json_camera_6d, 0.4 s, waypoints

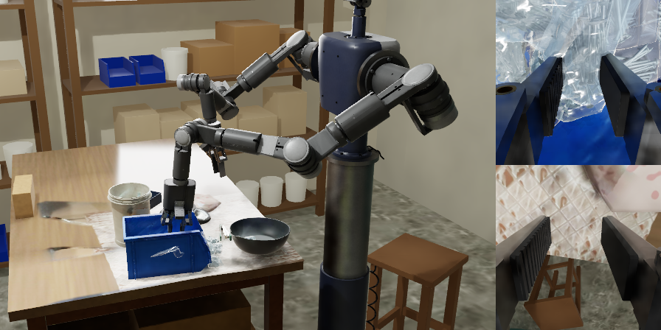R -103 23 2134, 13 91 39, -50 -28 82, 38. L -219 221 1784, -13 90 42, -97 -3 -23, 25. Camera 908, 0 -94 -34
{"right": {"position": [-0.103, 0.023, 2.134], "rotation": [-0.854, 0.308, -0.419, -0.502, -0.281, 0.818], "gripper": 0.038}, "left": {"position": [-0.219, 0.221, 1.784], "rotation": [0.194, 0.441, -0.876, -0.973, -0.028, -0.229], "gripper": 0.025}}

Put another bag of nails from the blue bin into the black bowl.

{"right": {"position": [-0.103, 0.023, 2.134], "rotation": [-0.855, 0.307, -0.419, -0.502, -0.282, 0.818], "gripper": 0.040}, "left": {"position": [-0.215, 0.183, 1.765], "rotation": [0.191, 0.444, -0.876, -0.972, -0.040, -0.232], "gripper": 0.020}}
